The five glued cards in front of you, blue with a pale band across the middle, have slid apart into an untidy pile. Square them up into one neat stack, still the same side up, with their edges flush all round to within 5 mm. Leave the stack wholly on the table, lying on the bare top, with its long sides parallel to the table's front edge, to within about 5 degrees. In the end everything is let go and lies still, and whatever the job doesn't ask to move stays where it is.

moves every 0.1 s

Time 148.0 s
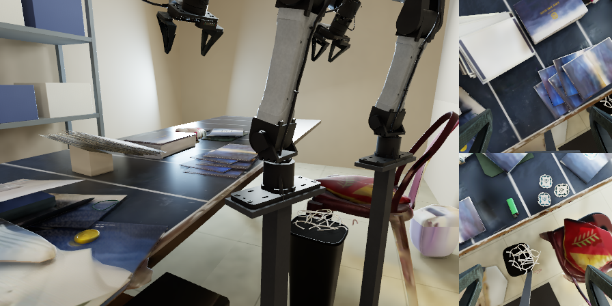C514 R584478520467585542576498565098 L476480438476588541581495558098

R489511499500497501480 L501510498499498498480
R479521499499494502480 L502521496498497495480
R470529499499492504489 L503529494497495493489
R474516502502494505500 L502520496499495496500
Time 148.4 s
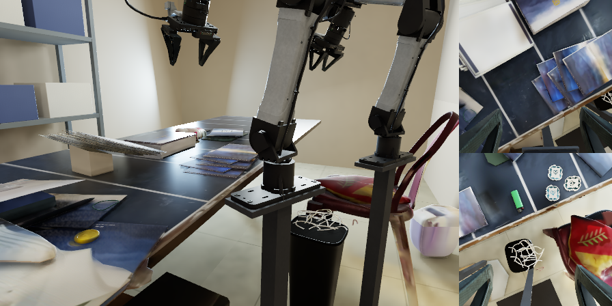C514 R580487518466587535572500570078 L477488437482591536580492560079

R471513503504494507480 L501517496500494497480
R468512503504493509480 L501518495500494496480
R463519501503492509490 L502524494499493495490
R470512502503494508500 L501518495500494496500
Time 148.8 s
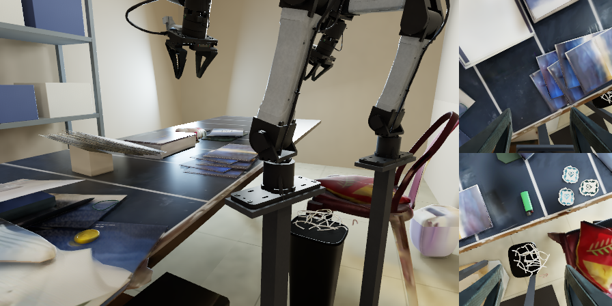C514 R573495518462587532567502574059 L478495435485593533576490564059

R468512504503493508480 L501519496500494496480
R466514504502493509480 L501519496501493495480
R461523502501491508489 L502525495500492494489
R468518502500493507500 L502518496500494495500
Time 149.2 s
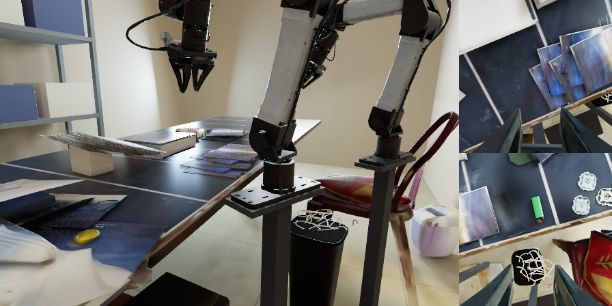C514 R566501518457585530562504578039 L478502434488595530572488568040

R467518503501493508480 L503518497501494495480
R464517504501492509480 L502520498501493494480
R460523501500491508489 L504527496501492492489
R466518501500492507500 L504519497501494494500
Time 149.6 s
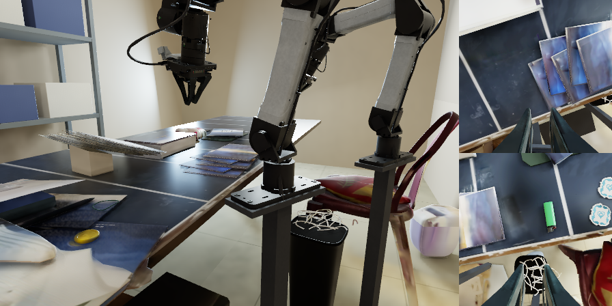C514 R557511518452584524555507583020 L479511432493596527567484573020

R466517501500492508480 L503520498502494494480
R465517502500492508480 L503522499502494493480
R460523501500490508494 L504528497501492491494
R467519500500492507500 L504521498501494493500
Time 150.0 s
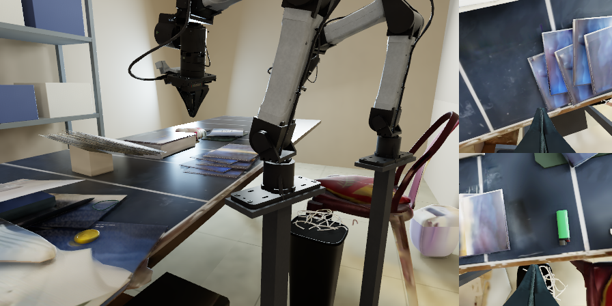C514 R549519518448583519549510587000 L480518431497596526561481577000

R467519499500492507500 L503522499501494492500
R465518500500491508500 L503524499501493492500
R460523499499489508500 L504530497501492490500
R468519498499491507500 L504524498501494492500
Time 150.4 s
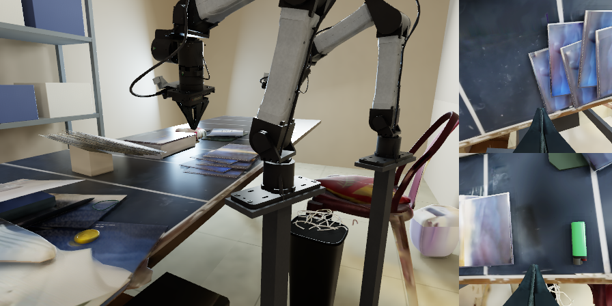C514 R541528518445582514543514589000 L481526429502597526555477580000

R468519497500490507500 L504523498502493492500
R465518498500489508500 L504524499502493492500
R462523498500488508500 L505528497501492490500
R468519497500490507500 L505523498501494491500
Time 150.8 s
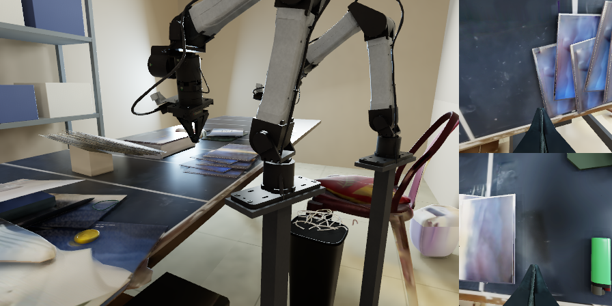C514 R533537517442581508536517592000 L482534428507596526548474583000

R470512498501491507500 L504519499502494493500
R471505499501491508500 L504516500502495494500
R472506499501492507500 L505516499502495493500
R474505500501492506500 L505515499501496493500
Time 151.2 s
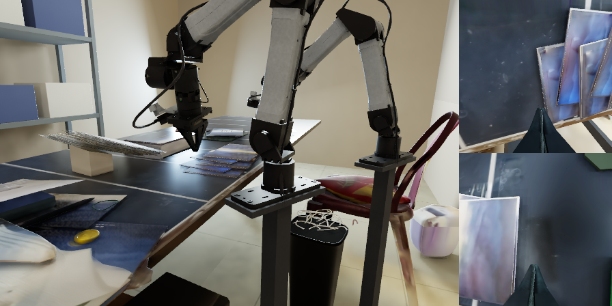C514 R528543517441580504531519593000 L482539428510596527544471585000

R477501500501493506500 L505512499501496494500
R479498501501493507500 L505509500501497495500
R481498500501494506500 L506508499501497495500
R482499499501494506500 L506508499501497494500
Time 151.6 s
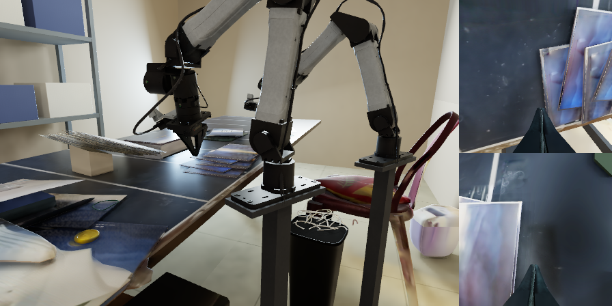C514 R525545517439579501528520594000 L482541428511595528542470586000

R482499499501494505500 L507509498501497494500
R482499499501494505500 L507509498501497494500
R483497499501495505500 L507507499501497495500
R486495499501496505500 L506504499500498495500
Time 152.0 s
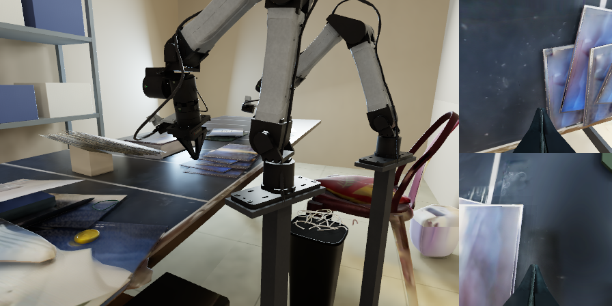C514 R523547517439579500526520595000 L482543427512595529540469586000

R488494499501496505500 L506502500500498495500
R489494499501496505500 L506502500500498495500
R490494499501496504500 L506501500500498496500
R490495499500496504500 L505500500501499496500
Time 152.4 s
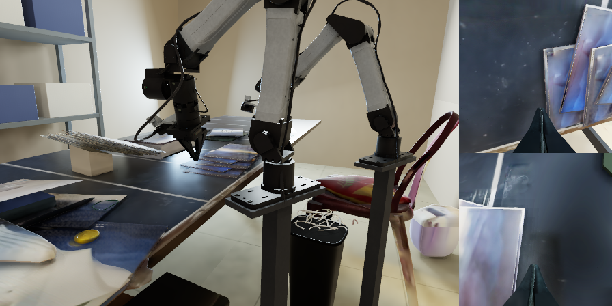C514 R522546517437578500524520595000 L482544427512595529539468587000

R491495499500497503500 L505500499500499497500
R494497499500498502500 L505500499500499497500
R498499499 L504500499
L503500499
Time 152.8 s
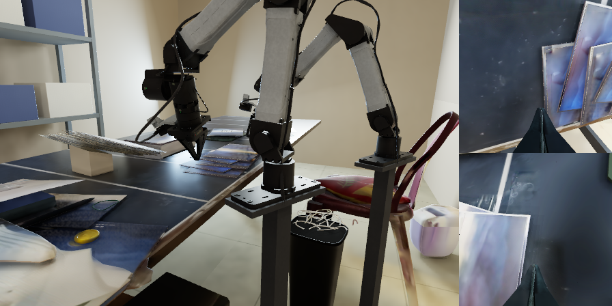C514 R520546517435576498522520595000 L483543427514594530537467587000

hold
hold
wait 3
R503507498 L502507500
R505514494 L506514501
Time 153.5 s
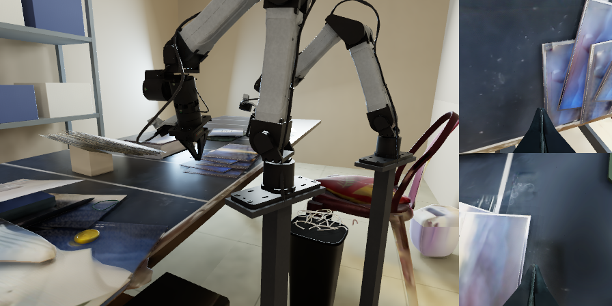C514 R520546517435576499521520596000 L484544427515594529536467587000

R506521493 L506520501
R507525493 L503521502
R504519496 L497514504501501503500
R503515498 L495512505502502503500
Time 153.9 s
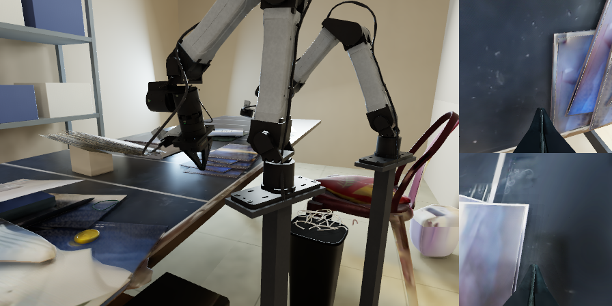C514 R521551516435576498521521596000 L486550426517594529535467588000

R502513498 L495510505502502503500
R503514497 L497511504501502502500
R504513496 L498508503
R504513496 L498508504501502503500
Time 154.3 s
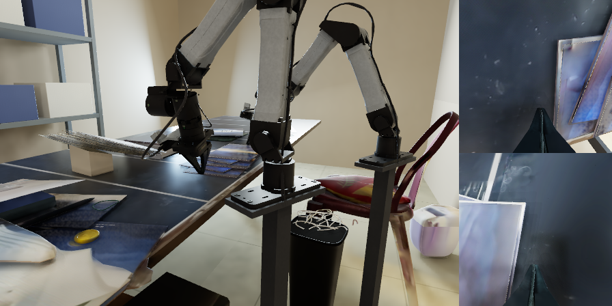C514 R521554516435576499521520596000 L485552427516594529535467588000

R504513496 L498509503501502503500
R504514496 L499510503
R505515496 L498510503
R505512496 L498507503
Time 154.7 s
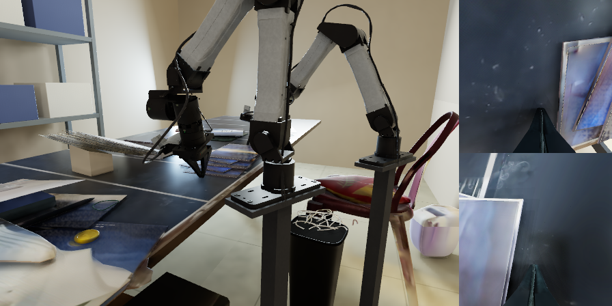C514 R520556516434575499521520596000 L486555427516594529535467588000

R505508496 L498504503
R506509496 L499503502
R506509495 L499503502
R506509495499502498500 L499503502
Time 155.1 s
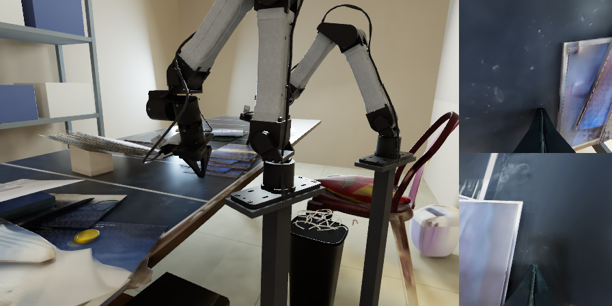C514 R520556516433575499521519596000 L486555427516594529535467588000

R507509495498502498500 L499503502
R507509495498502497500 L499503502
R508509495498502496500 L500503502
R508509495498501496500 L499503502
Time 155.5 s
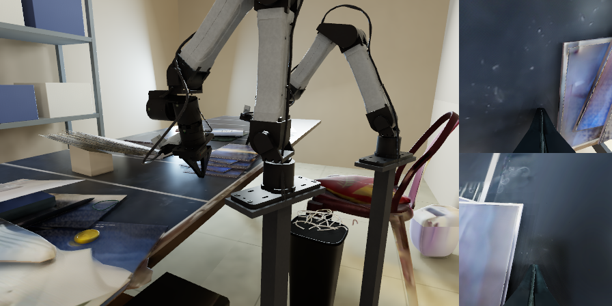C514 R519556516432574500520519596000 L486555427516594529535467588000

R508508495498501496500 L500503502
R508505495498501495500 L499501502
R508501495498501495500 L499500502
R506501489497501496500 L501500508
R503501484497501496500 L502500513501501502500
R501501479497501496500 L503500518
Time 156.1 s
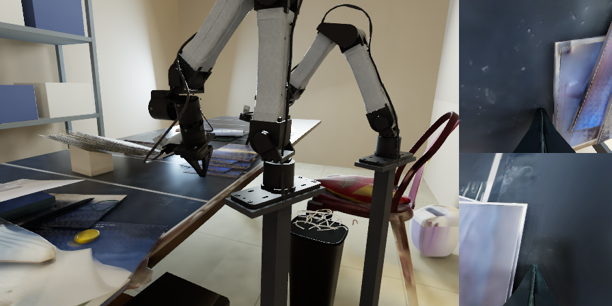C514 R519556514433574499520520596000 L487555428516594529537467587000

R500501478497500496500 L502500518502500501500
R500501479498501497500 L501500518
R500501481498501497500 L500500518
R500501480498502498500 L502500521
